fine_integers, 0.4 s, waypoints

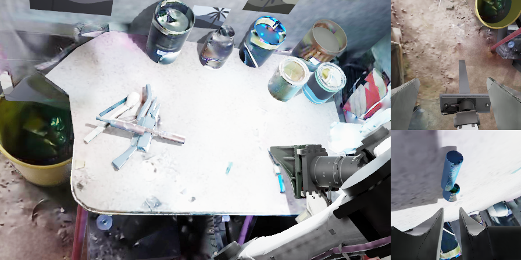R 237 -409 24, 31 39 -86, -16 92 36, 19. L 277 272 315, 46 1 -89, 0 -100 -1, 87. Camera -3 7 711, 37 -31 -88, -12 -95 28
23667,-40893,2411,-1392,27372,5530,1936,27700,27216,31539,-30433,98,-7467,8700

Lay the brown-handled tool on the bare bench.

23542,-40830,4998,-1325,27399,5629,3180,27709,27212,31560,-30429,103,-7483,8700
